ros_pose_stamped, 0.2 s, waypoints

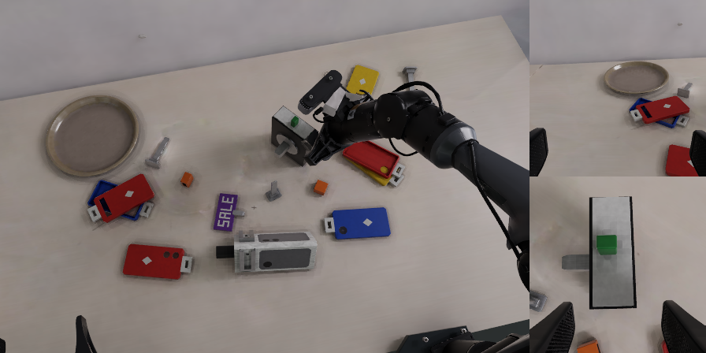R 434 -160 134, 41 29 -86, 58 -81 1, 58. L 179 316 192, 97 8 -23, 5 -99 -10, 100. Camera 116 11 764, 37 -8 -92, -21 -98 0
right_pose: {position: {x: 0.4342, y: -0.1602, z: 0.1338}, orientation: {x: -0.920, y: -0.295, z: -0.248, w: 0.077}}
right_gripper: {position: 0.0584}
left_pose: {position: {x: 0.1792, y: 0.3158, z: 0.1921}, orientation: {x: -0.784, y: 0.010, z: -0.618, w: 0.057}}
left_gripper: {position: 0.0996}

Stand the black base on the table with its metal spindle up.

right_pose: {position: {x: 0.4356, y: -0.1572, z: 0.1317}, orientation: {x: -0.918, y: -0.299, z: -0.249, w: 0.079}}
